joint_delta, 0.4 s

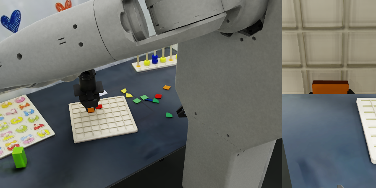R joints 41 -39 26 129 -1 -4 23, 190 -5 118, 38 86 -33, 91 -41 -1, 10. L joints 60 46 -96 -96 -59 -50 50, 499 148 28, 1 0 -100, 43 90 0, 24. Camera -370 612 779, 63 -51 -58, -63 -78 0

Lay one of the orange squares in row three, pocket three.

R500500500500500500500501 L498498499502506499503496
